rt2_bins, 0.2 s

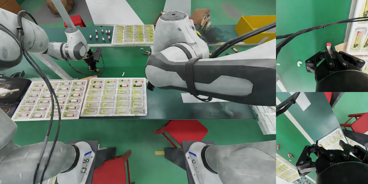R 360 -91 223, 0 0 -100, -83 57 0, 88. L 629 382 31, 0 1 -100, -100 2 0, 14. Camera 63 -2 708, 45 2 -89, 0 -100 -2

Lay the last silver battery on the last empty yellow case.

0 128 128 128 128 128 128 1 121 121 148 128 129 128 254
